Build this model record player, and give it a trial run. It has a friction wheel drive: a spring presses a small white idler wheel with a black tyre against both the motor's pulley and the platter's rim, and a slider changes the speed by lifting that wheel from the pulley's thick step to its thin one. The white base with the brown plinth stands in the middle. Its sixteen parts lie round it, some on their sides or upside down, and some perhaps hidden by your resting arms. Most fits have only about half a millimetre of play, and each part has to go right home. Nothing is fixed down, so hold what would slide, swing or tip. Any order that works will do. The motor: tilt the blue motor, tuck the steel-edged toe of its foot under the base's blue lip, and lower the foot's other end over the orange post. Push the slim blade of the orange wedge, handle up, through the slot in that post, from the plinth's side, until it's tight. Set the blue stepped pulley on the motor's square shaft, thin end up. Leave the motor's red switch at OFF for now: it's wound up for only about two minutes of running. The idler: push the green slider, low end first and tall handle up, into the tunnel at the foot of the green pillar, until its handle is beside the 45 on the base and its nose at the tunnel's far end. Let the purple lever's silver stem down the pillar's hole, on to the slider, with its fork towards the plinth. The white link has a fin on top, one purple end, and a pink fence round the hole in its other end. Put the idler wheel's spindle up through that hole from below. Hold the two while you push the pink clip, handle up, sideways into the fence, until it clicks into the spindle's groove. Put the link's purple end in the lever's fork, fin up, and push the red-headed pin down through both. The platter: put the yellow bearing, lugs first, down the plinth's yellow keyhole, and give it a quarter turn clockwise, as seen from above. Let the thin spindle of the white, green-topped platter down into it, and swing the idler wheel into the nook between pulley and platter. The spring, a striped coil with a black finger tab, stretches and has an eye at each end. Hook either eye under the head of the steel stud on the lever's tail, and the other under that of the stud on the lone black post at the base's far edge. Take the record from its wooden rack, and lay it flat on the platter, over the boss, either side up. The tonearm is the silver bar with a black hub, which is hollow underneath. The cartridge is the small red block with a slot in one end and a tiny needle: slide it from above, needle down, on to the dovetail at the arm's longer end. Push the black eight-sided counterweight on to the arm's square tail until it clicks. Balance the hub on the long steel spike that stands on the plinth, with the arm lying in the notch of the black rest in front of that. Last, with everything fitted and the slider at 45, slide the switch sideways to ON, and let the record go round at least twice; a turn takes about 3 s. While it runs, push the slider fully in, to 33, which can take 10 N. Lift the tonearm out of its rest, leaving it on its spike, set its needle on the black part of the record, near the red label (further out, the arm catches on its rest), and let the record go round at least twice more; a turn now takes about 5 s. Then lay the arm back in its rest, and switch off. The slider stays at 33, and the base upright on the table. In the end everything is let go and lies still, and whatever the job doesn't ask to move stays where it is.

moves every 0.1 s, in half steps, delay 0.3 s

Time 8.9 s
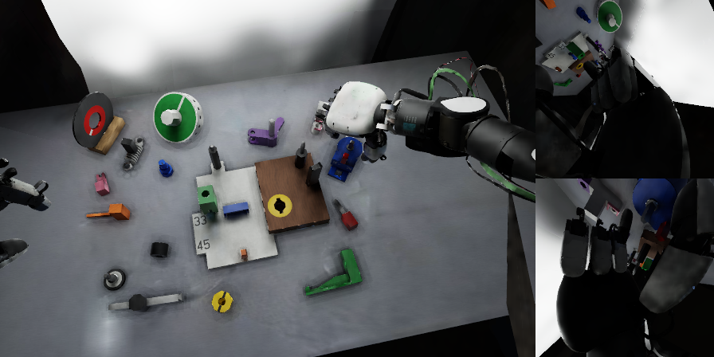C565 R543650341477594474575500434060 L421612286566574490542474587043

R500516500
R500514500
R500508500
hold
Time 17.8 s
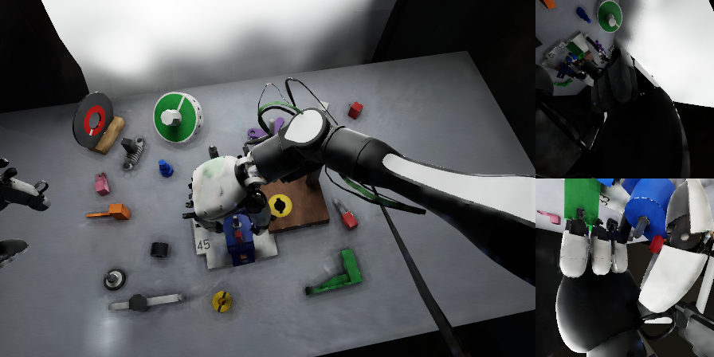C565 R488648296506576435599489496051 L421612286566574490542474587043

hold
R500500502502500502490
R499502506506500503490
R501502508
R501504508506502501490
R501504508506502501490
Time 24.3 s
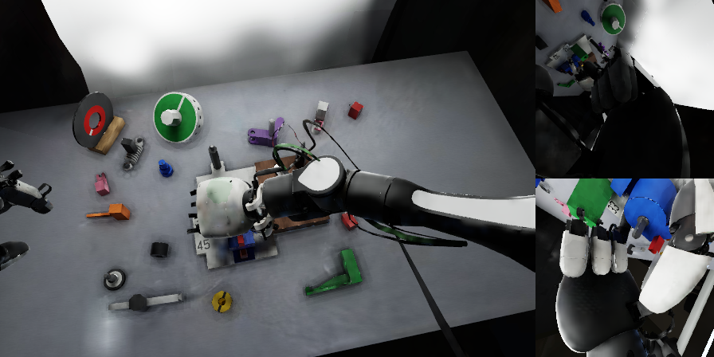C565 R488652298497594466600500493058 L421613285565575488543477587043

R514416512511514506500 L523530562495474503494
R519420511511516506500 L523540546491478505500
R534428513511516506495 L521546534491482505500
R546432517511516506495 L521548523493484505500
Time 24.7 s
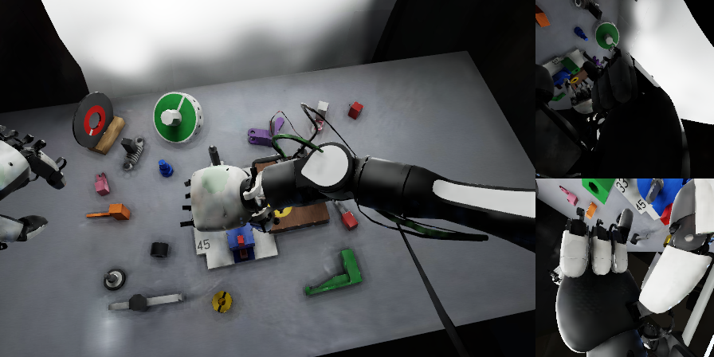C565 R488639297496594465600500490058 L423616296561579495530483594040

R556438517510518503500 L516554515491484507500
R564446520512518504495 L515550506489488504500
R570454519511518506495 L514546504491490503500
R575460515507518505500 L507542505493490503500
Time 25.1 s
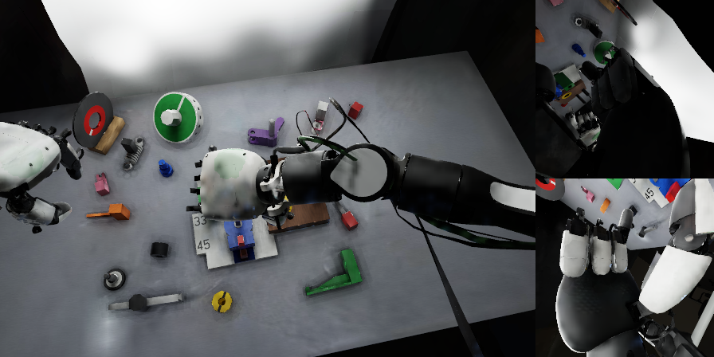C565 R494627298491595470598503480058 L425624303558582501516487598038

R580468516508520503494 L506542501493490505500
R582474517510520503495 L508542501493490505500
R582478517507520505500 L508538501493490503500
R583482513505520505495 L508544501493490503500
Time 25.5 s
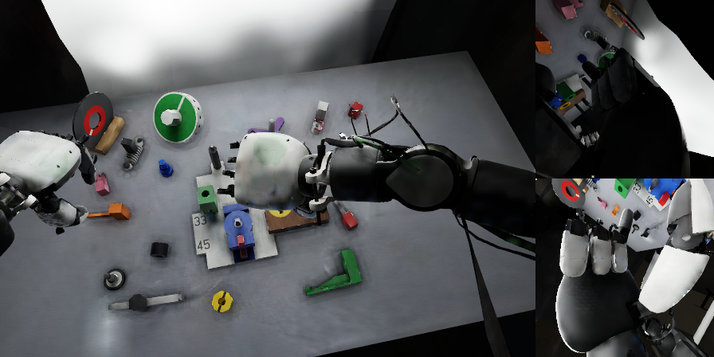C565 R506619300485596476595507470054 L426632304555583502508492599038

R585484513505522505495 L506548503493488505500
R583488511503522505500 L506550503493486505500
R585490511503522505495 L508530503495492503500
R587492511503522505500 L508512501
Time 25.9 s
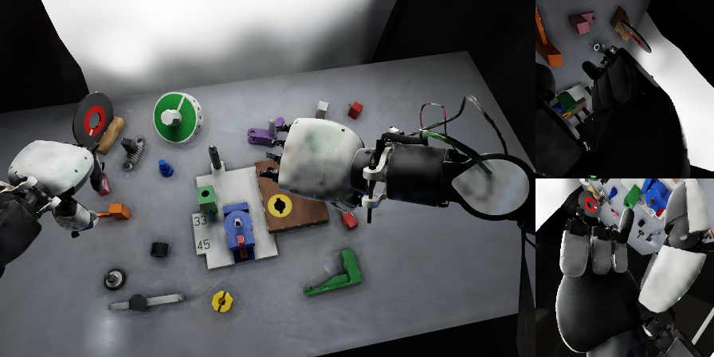C565 R520615303480597484591512460048 L426640304552585503499497600038

R560496503499516504500
R556498503497516506500
R562496507501516504500 L498498502
R571500501499520506500 L496498501
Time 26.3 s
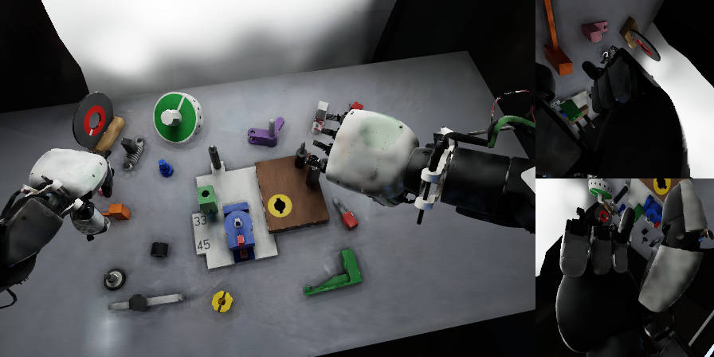C565 R534613305476597491586516451043 L428645304551586502496500600038

R582500504501522504500
R586502505499522506500
R582500504499520506500
R572500505499518504500
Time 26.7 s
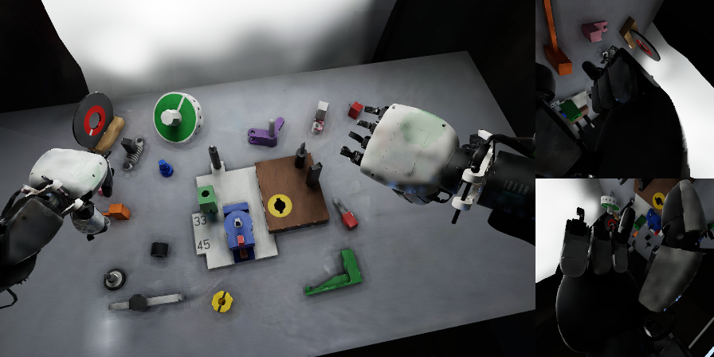C565 R545612307474597497581520445043 L428645305550586502495500600038

R552500504500514502500
R540500504500510500500
R534500503502508500500
R534500503502506500500
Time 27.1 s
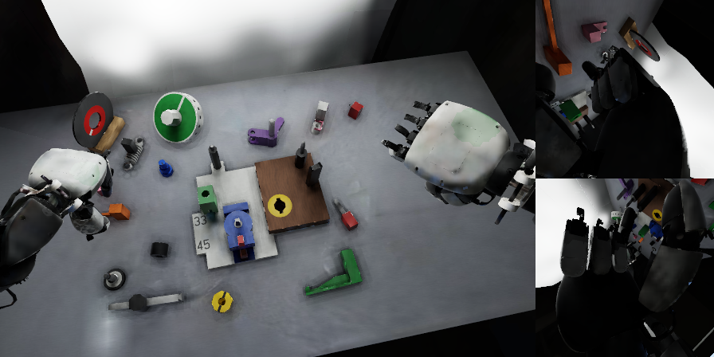C565 R556612308470596500574523437043 L428645305550586502495500600038

R528502500500506502500
R526500504
R520500503502504500500
R520500503
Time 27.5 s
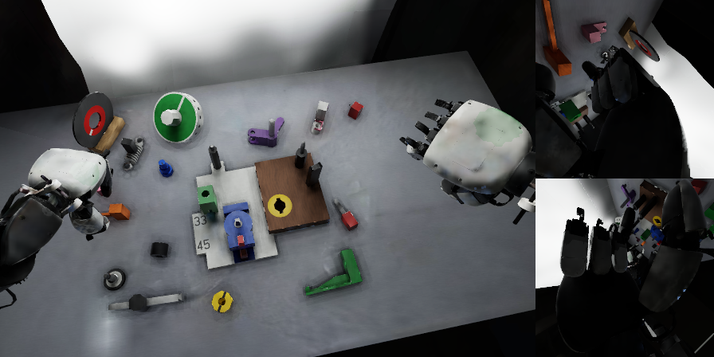C565 R563612308469595503570525433043 L428645305550586502495500600038

R518502501500504500500
R518502501
R512500502
R508500501
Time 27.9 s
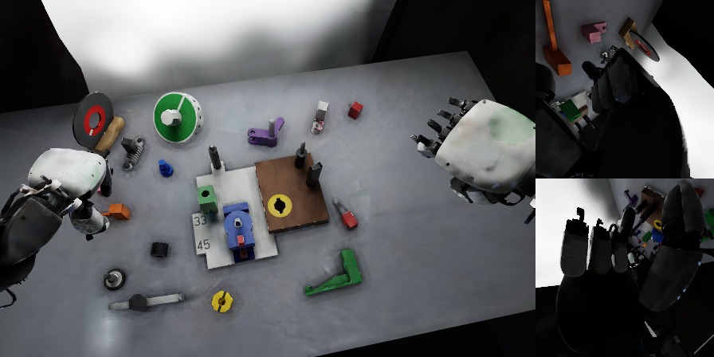C565 R567612309469595505568526432043 L428645305550586502495500600038

hold
hold
hold
hold
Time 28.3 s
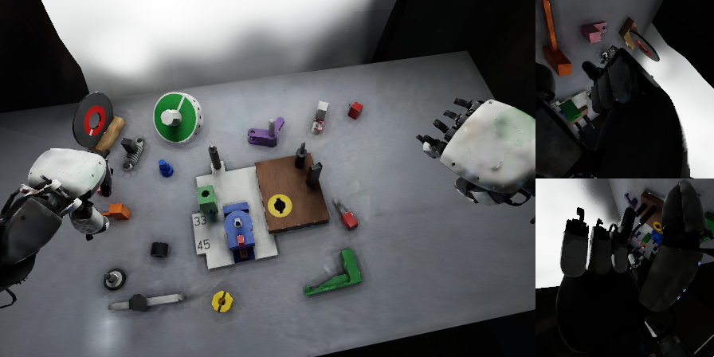C565 R568613309469595505568525431043 L428645305550586502495500600038

L514510498
L525518498
L529520496
L523524495
L515524496
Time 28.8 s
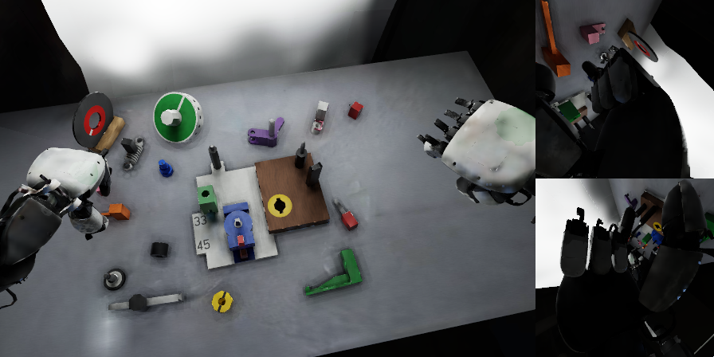C565 R569613309469595505568525431043 L427645305550587504494499600038

L505522497
L500520498
L498516500
L500516500
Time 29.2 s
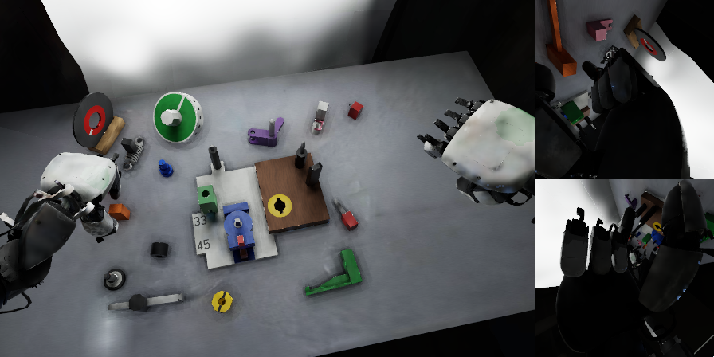C565 R569612309469595505568525431043 L431649305550586503495499600038

L502518498
L502514498
L502508498
L504504499500500500464
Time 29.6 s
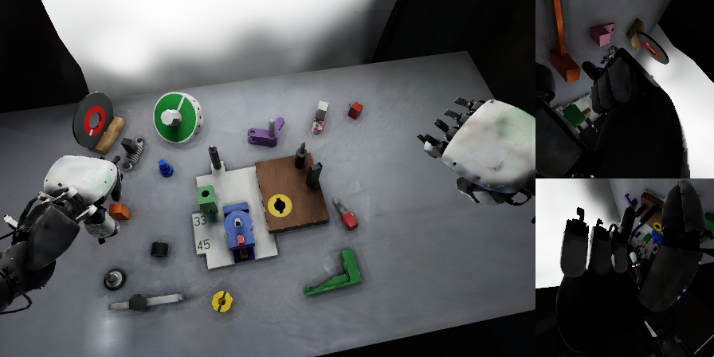C565 R569612309469595505568525431043 L430651305550586503495499600038

L502502498500500500464
L502502498500500500479
L502504498500500500489
L502502498500500500489
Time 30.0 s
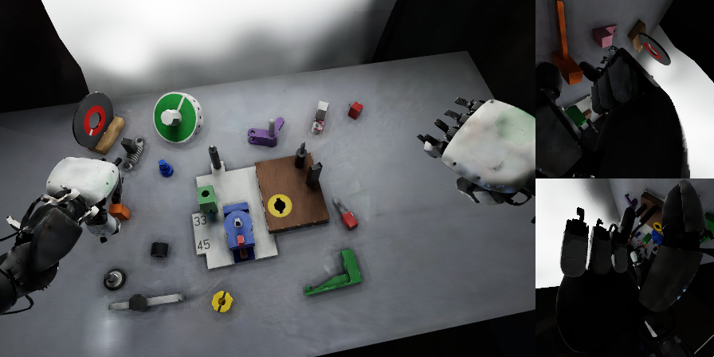C565 R569612309469595505568525431043 L430652305550587503494499600020

L502502498500500500489
hold
hold
hold
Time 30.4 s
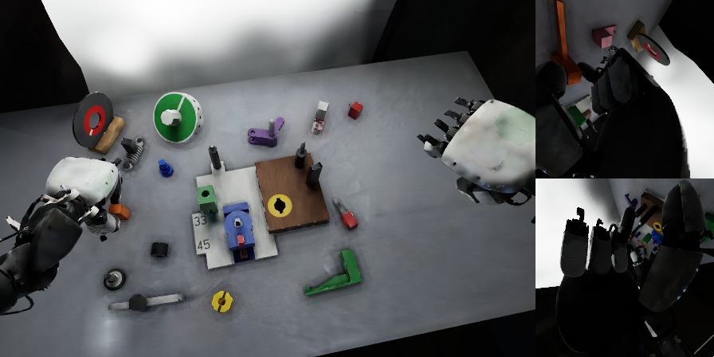C565 R569612309469595505568525431043 L430652305550587504494499600016

hold
L502474500
L502448500
L525426484
L536410473
L554428464505496497490
L567450462505496495490
L565464459
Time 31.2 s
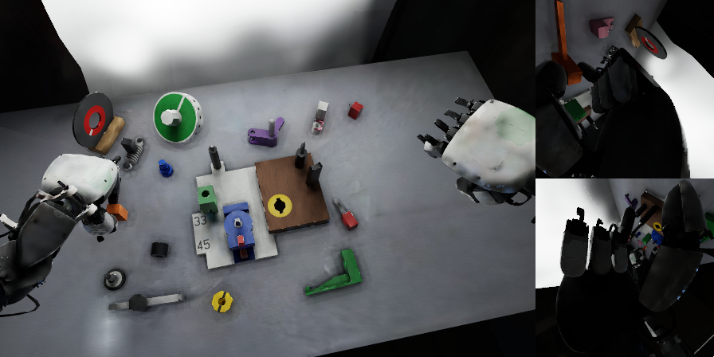C565 R569612309469595505568525431043 L432645302548588502494501600016

L573474461500498498490
L574478463
L576480467503498496490
L551486482
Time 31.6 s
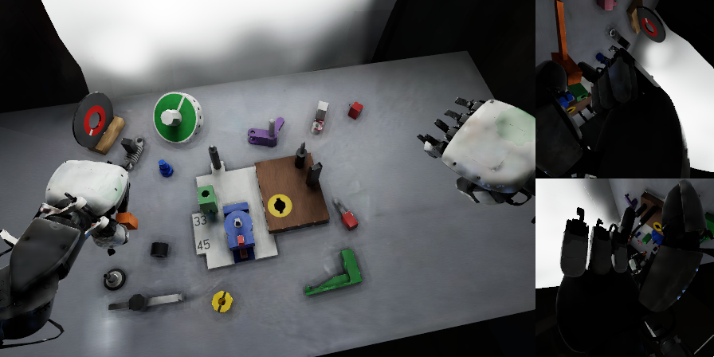C565 R569612309469595505568525431043 L441637295549587504492500600016

L555490482
L564490479502496498490
L572488477
L589492475500498498490
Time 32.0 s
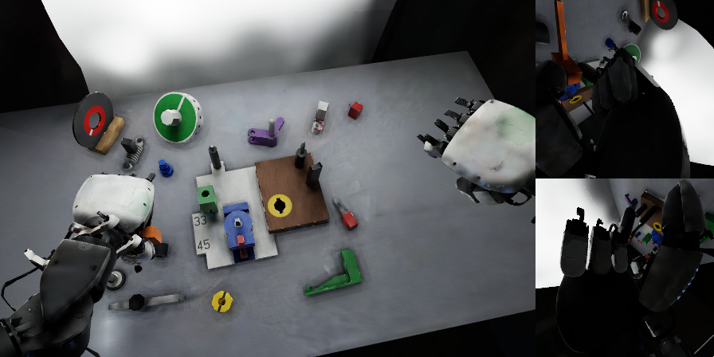C565 R569612309469595505568525431043 L453635289550587505490500600016

L590492479
L590492483503498496490
L591496490
L590500493500498498490
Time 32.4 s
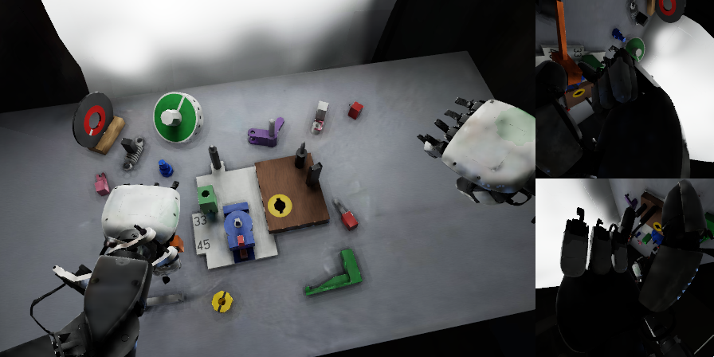C565 R569612309469595505568525431043 L463634285548587507486500599016

L589502497500498498490
L592504504501498496490
L588506509
L587508513502498498490
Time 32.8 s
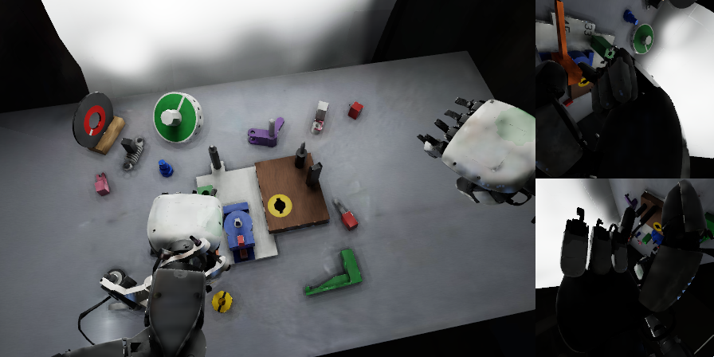C565 R569612309469595505568525431043 L480634282549587509483500599016

L584514519
L579522524502498498490
L571524525
L550516518500498500490
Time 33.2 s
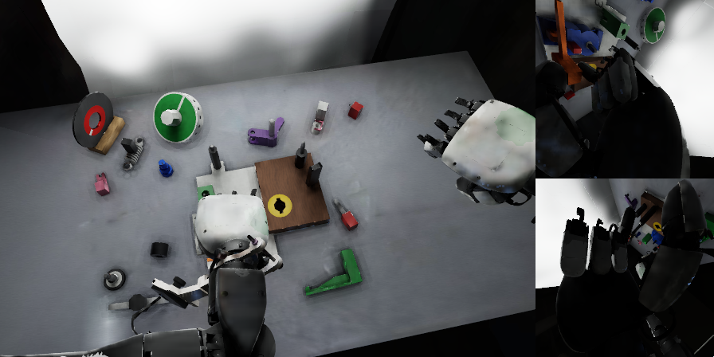C565 R569612309469595505568525431043 L495636283549587510481499598016

L534520513
L522524514
L516526515
L512524512
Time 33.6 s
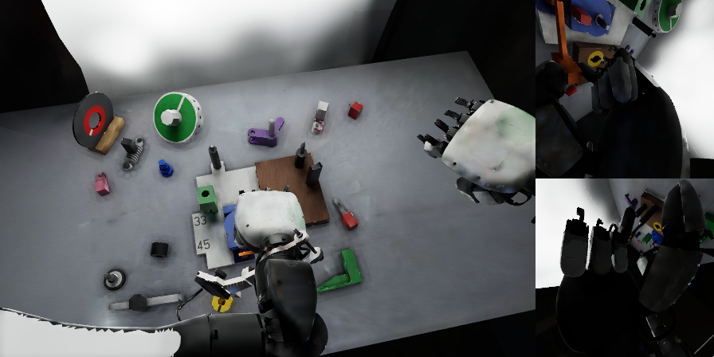C565 R569612309469595505568525431043 L506640286549586510481499598016

L509518509
L511514508500498500490
L509512507
L507512509
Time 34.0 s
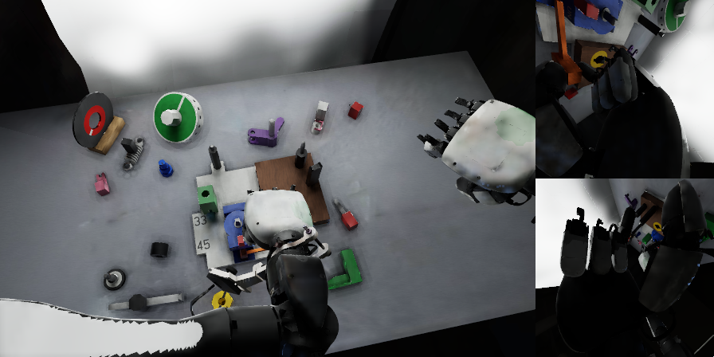C565 R569612309469595505568525431043 L509644288549587511480499598016

L507512509
L507510509
L503504507
L501500504
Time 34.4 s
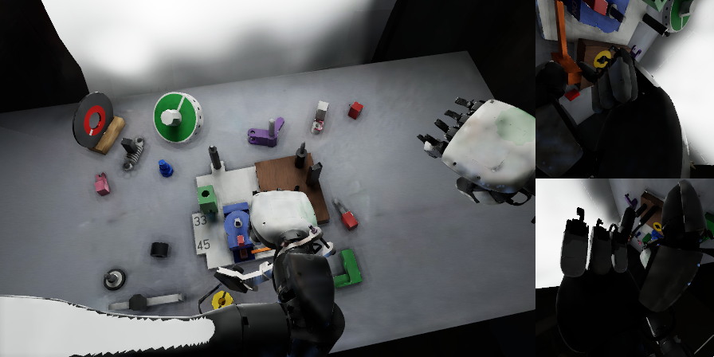C565 R569612309469595505568525431043 L510647289549587511479500598016

L499498504
L499496504
L499496506
L499496506
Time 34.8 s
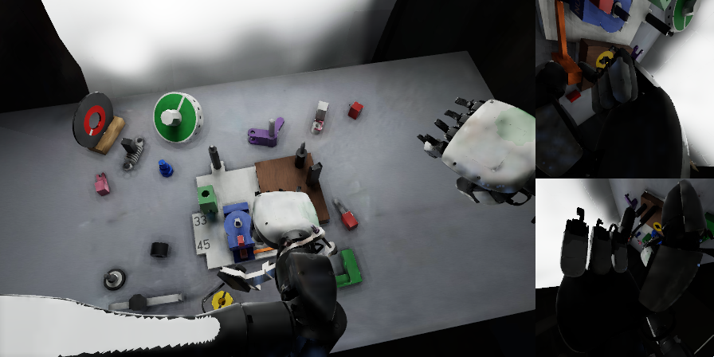C565 R569612309469595505568525431043 L511648289549587511479500598016

L499496504
L500498502
hold
L494502501
L488504500
L486504498
L484506498
L488506498
L496504497
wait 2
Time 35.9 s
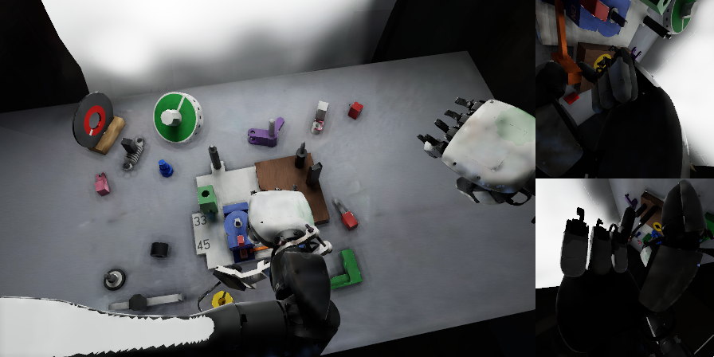C565 R569612309469595505568525431043 L509649290549587511479499598016

hold
L501500496
L499500494
L499500496
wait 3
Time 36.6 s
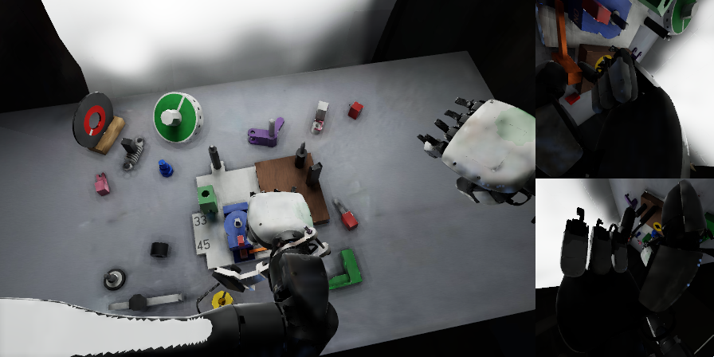C565 R569612309469595505568525431043 L509649289549587511479499598016

L496500499
L494500499
L492500499
L492500499
L492500499
L494500499
L490500497
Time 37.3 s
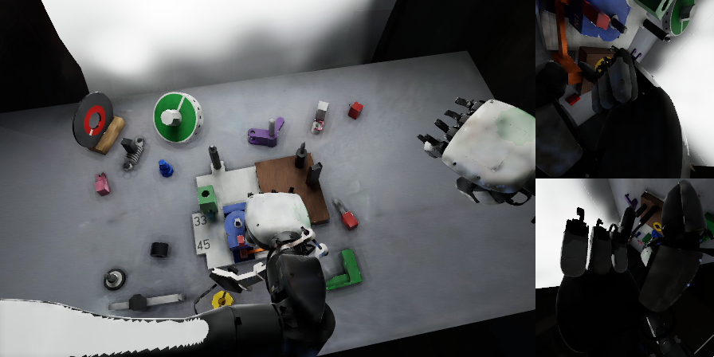C565 R569612309469595505568525431043 L508649289549587511479499598016

L486500496
L488502496
L488502498
L486502498
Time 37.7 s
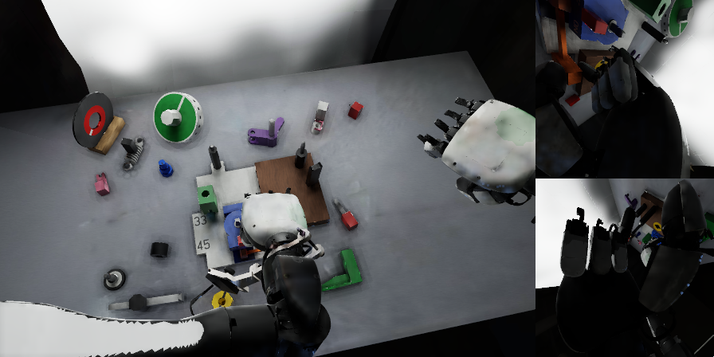C565 R569612309469595505568525431043 L507649289549587511479499598016

L488500498
L486502498
L486502496
L486502496
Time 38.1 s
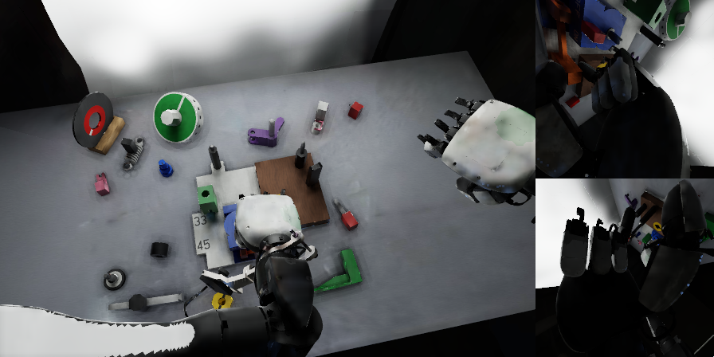C565 R569612309469595505568525431043 L505649288549587511479499598016

L488500498
L490500498
L492500499
L490500498
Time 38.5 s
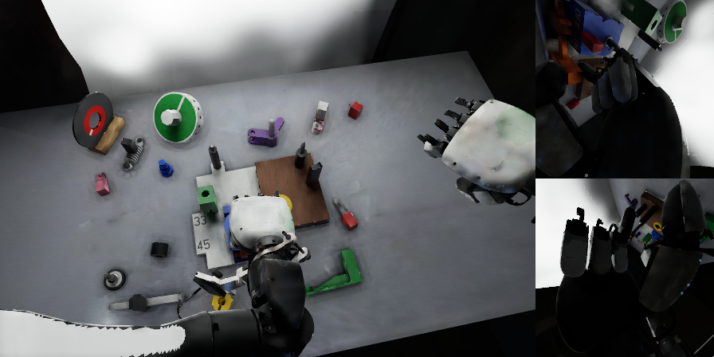C565 R569612309469595505568525431043 L502650288549587511479499598016

L488500496
L488500496
L500500500500500500490
L500500500
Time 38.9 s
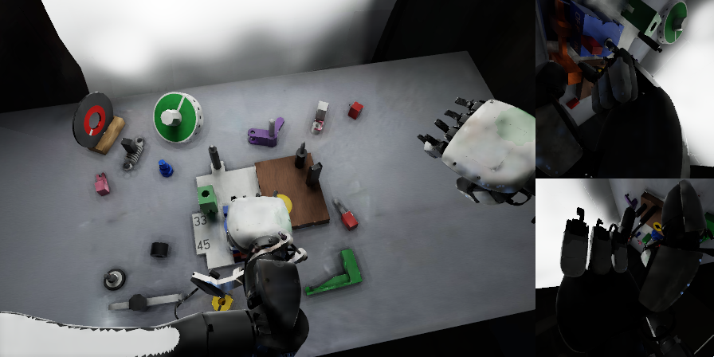C565 R569612309469595505568525431043 L502650288550586511479500598016

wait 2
L498500500500500500515
L498500500500500500515
L498500500500500500511
L500500500500500500506
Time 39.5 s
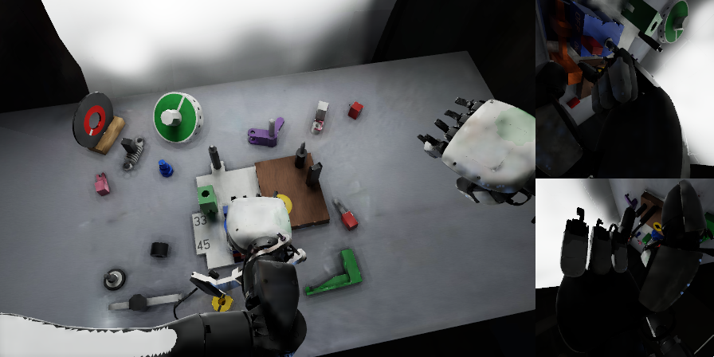C565 R569612309469595505568525431043 L502650288550586511480499598016

L500500498500500500505
hold
hold
hold
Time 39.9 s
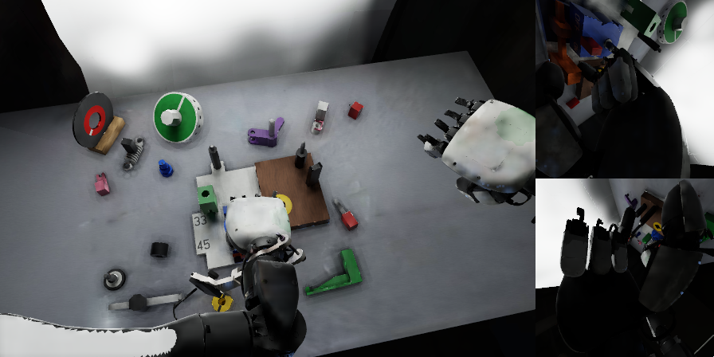C565 R569612309469595505568525431043 L502649288550586511480499598019

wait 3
R483510495507488497495 L500484502
R467520491513472494495 L502468502
R458528483515464494493 L498448502501496496500
R454534481515462494494 L497432506501494492500
R454534481513464494492 L482436509503486482495
R456534483513464494494 L465444517504476474495
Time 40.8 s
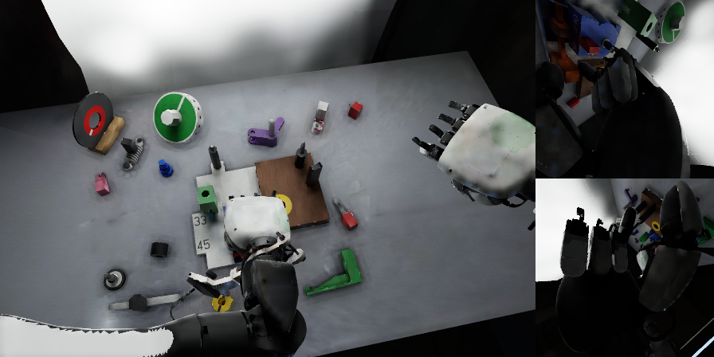C565 R566613309471595509575528440039 L501647287550586510479500598020

R456530485515464494493 L441466515502472476490
R456530485517464495495 L429480517500472476492
R454530485517462493492 L427494517500474476491
R452530485515462494494 L425500517502474476494
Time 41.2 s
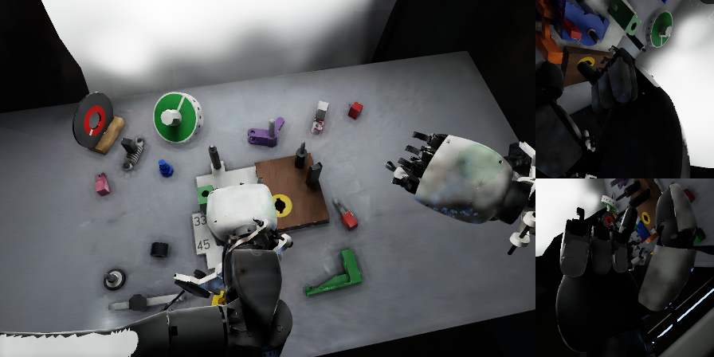C565 R558618306474596514589529464031 L498637288559579516469504595020

R453530487515464494492 L427512517502472476490
R453526489517464495495 L425524513499472478494
R453526487517464495493 L438538511497474477500
R451526487517464495495 L446548510497474477500
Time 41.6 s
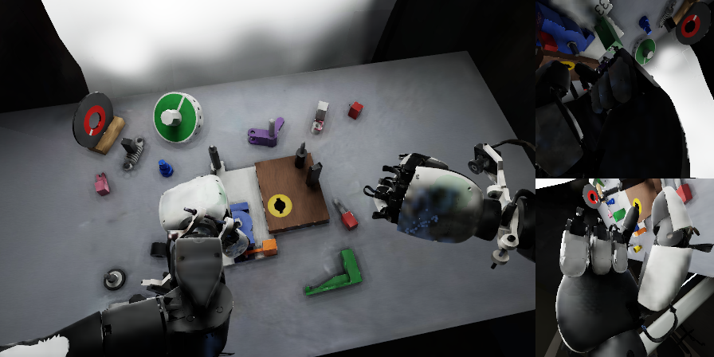C565 R551624304476595518596526491022 L487635291570566528454511588006

R451526489517464495494 L463556504499476482500
R451524489517464495500 L478560501498480484500
R451524489519464495500 L496558499497490491500
R451524489519462495500 L508556499
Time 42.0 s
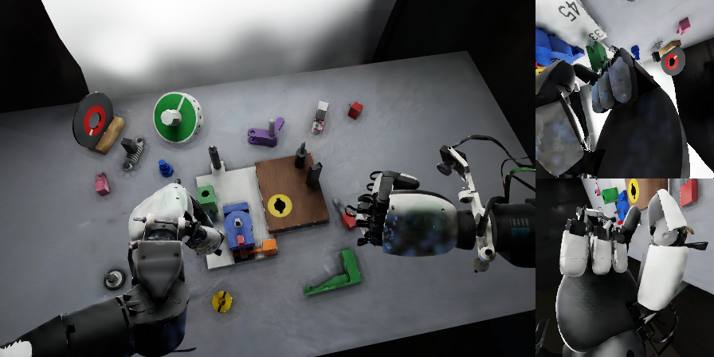C565 R544629301476594524596520518014 L478642293575552541442521579000

R451524489517462495500 L512532502
R451522490517464495500 L508514501
R449522490519464497491 L504504503
R449522488519464497491
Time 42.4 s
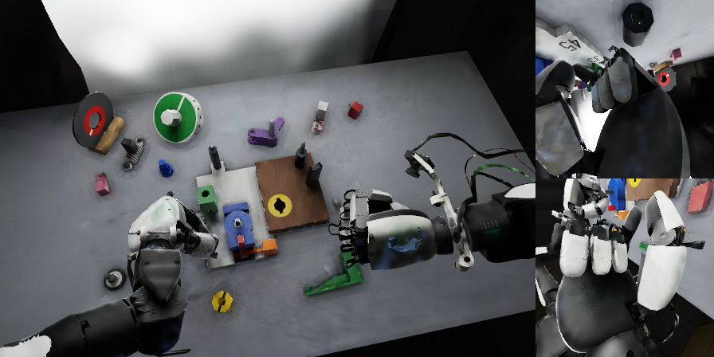C565 R536634299475592530590511543011 L476652293574549546438525574000

R449524486517464495500
R449522488517462495500
R447520488517462495500
R447522488519464495500
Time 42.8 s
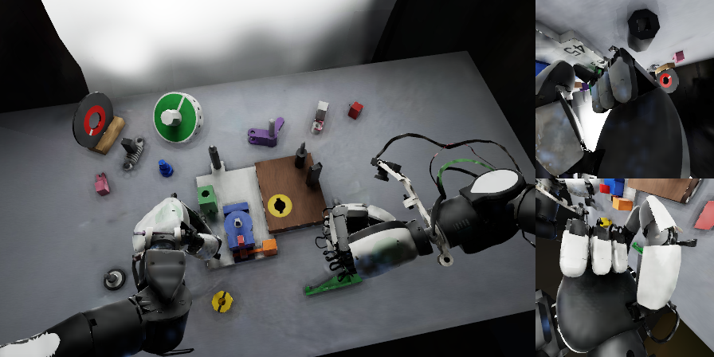C565 R529638297472590534579502562000 L477653293574549546438525574000

R447522488519464495500
R449520486517464495500
R463512492510476498500
R467508493508482499500
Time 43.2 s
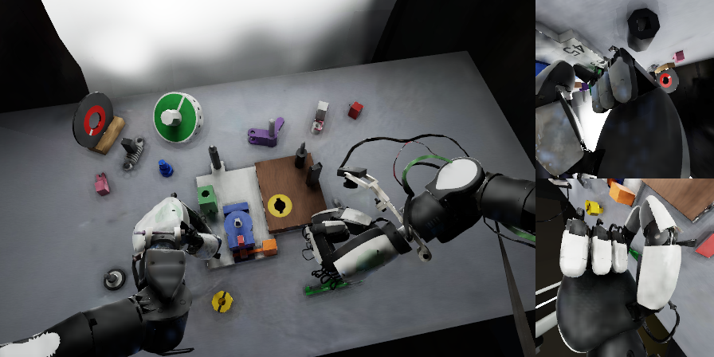C565 R521643295468587537558487580000 L477653293574549546438525574000

R471510494508482499500
R473512494509482497500
R475508494506484499500
R479508493504490501500
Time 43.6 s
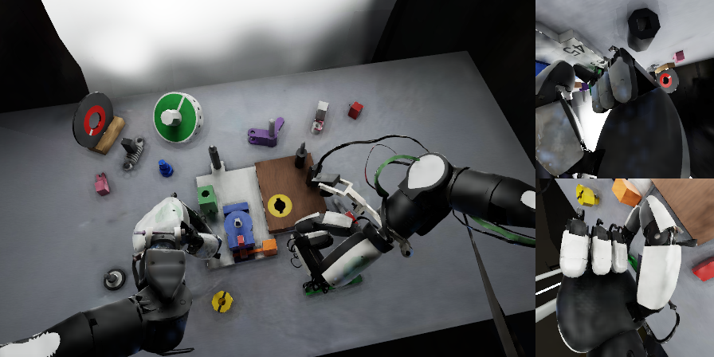C565 R515646293464585538544479587000 L477653293574549546438525574000

R484510496
R486512496502496500500
R488514496
R490510498
